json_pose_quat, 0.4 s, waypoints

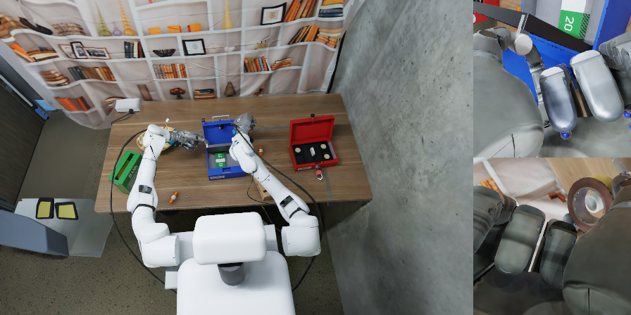R 625 -122 230, 30 -56 -77, -93 2 -38, 52, tips -60 -130 238, -59 -193 237, -27 -142 136, -6 -143 132, 16 -145 129. L 587 95 171, -41 -89 -20, 42 1 -91, 16, tips -46 156 224, -45 182 225, -21 153 127, 0 156 123, 20 157 118. Camera -143 -14 1345, 47 -3 -88, -8 -100 -1
{"right": {"position": [0.625, -0.122, 0.230], "rotation": [0.073, 0.619, -0.709, 0.330], "gripper": 0.052, "thumb": [-0.060, -0.130, 0.238], "index": [-0.059, -0.193, 0.237], "middle": [-0.027, -0.142, 0.136], "ring": [-0.006, -0.143, 0.132], "little": [0.016, -0.145, 0.129]}, "left": {"position": [0.587, 0.095, 0.171], "rotation": [0.016, -0.308, -0.712, 0.631], "gripper": 0.016, "thumb": [-0.046, 0.156, 0.224], "index": [-0.045, 0.182, 0.225], "middle": [-0.021, 0.153, 0.127], "ring": [0.000, 0.156, 0.123], "little": [0.020, 0.157, 0.118]}}

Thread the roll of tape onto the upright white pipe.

{"right": {"position": [0.627, -0.123, 0.233], "rotation": [0.069, 0.616, -0.711, 0.331], "gripper": 0.009, "middle": [-0.027, -0.142, 0.137]}, "left": {"gripper": 0.000, "index": [-0.045, 0.181, 0.225]}}
